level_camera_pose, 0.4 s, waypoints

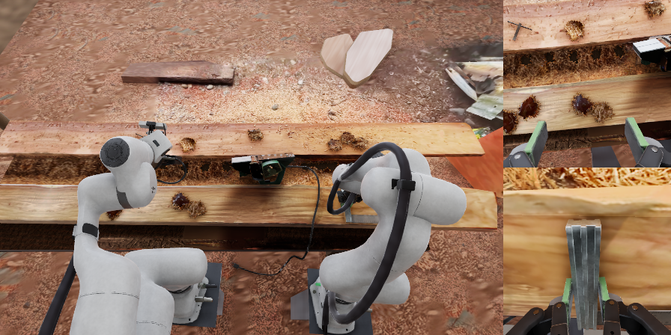R 460 1228 474, -6 98 -21, 100 7 1, 29. L -295 853 488, 2 89 45, 100 0 -6, 85. Camera 1246, 1 88 48, 100 -1 0
R615807368494598479600507501029 L426713372502589545600500494085

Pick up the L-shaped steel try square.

R614790377498599487600502501000
